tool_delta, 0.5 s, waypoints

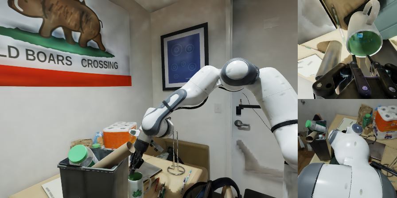R -102 407 736, -40 91 -13, 38 3 -93, 27. Camera 602, 0 5 100, 100 3 0

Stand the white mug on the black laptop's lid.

R506510492497501502499
